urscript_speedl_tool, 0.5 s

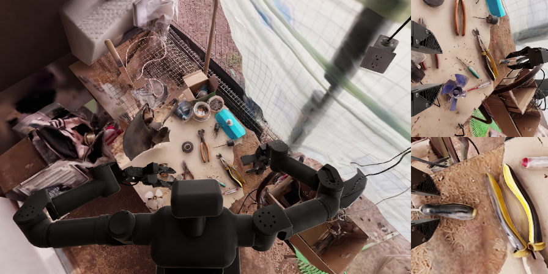R 304 1329 392, -2 99 -13, -28 12 95, 35. L -141 1165 296, 76 64 10, 12 1 -99, 47. Camera 1354, 1 91 40, 100 -1 0

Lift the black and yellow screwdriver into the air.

speedl(in_tool([0.001, 0.001, 0.007, 0.00, 0.00, -0.02]), a=5) # right
rq_move(255) # right
speedl(in_tool([0.000, 0.000, 0.000, 0.00, 0.00, 0.00]), a=5) # left
rq_move(147) # left
